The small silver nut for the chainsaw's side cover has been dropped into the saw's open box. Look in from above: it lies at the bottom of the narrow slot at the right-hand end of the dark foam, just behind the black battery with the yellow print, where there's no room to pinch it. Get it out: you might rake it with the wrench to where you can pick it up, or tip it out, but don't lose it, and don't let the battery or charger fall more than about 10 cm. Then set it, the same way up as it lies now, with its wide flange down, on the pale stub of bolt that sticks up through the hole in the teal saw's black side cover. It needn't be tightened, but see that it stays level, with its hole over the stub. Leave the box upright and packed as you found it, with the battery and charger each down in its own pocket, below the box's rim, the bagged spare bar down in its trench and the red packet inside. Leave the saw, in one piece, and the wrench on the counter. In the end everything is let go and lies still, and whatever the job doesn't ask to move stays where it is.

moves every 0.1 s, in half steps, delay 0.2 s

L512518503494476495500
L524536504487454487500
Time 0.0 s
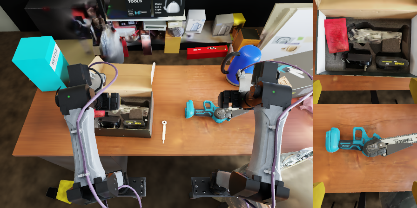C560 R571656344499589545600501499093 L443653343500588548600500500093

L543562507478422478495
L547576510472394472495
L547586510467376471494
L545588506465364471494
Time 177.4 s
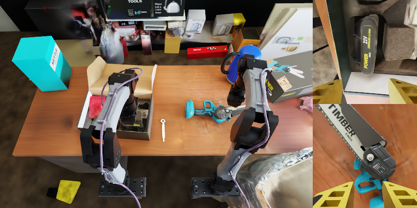C560 R585690362506600498458500409027 L465690342499600492508508599046

R500506498
R500506500
R502506500
R502506500
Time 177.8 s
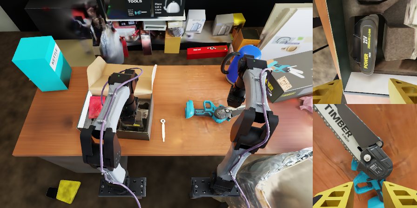C560 R585690361506600496458499409027 L465690342499600492508508599046

R502506500
R502506500
R502506500
R502506500
R502506500
R502506500
R502504500
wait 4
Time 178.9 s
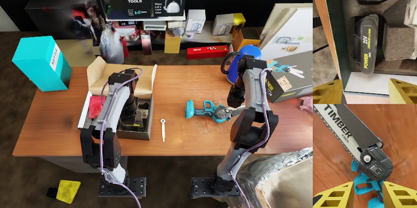C560 R585690361506600496458499409027 L465690342499600492508508599046

hold
hold
hold
hold
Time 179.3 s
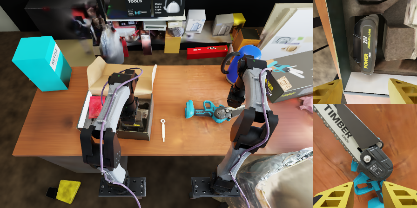C560 R585690361506600496458499409027 L465690342499600492508508599046

hold
hold
hold
hold
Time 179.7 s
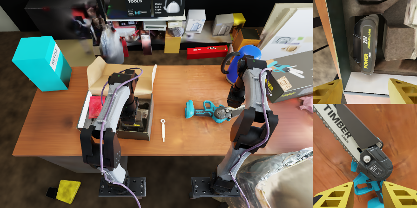C560 R585691361506600495458498409027 L465690342499600492508508599046

done
